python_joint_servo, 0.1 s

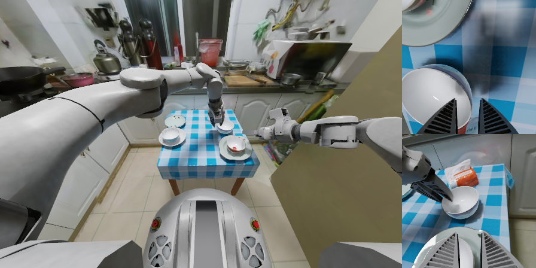R joints -68 -60 27 -134 107 -58 -32, 508 -232 124, 70 34 -63, 27 -94 -21, 35. L joints -40 -1 98 -39 23 -42 -54, 664 -88 56, 31 -17 -94, -1 98 -19, 35. Base. Head 0 42. Camera 41 25 535, 74 0 -67, 1 -100 1
right.servo_j([-1.181, -1.053, 0.471, -2.339, 1.863, -1.004, -0.555])
right.gripper.move(0.035)
left.servo_j([-0.690, -0.010, 1.714, -0.675, 0.405, -0.727, -0.948])
left.gripper.move(0.035)
base.move(0.000, 0.000, 0.000)
head.move(-0.001, 0.740)

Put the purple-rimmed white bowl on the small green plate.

right.gripper.move(0.036)
left.servo_j([-0.686, -0.005, 1.716, -0.691, 0.412, -0.711, -0.941])
left.gripper.move(0.000)
base.move(0.000, 0.000, 0.001)
head.move(0.000, 0.739)
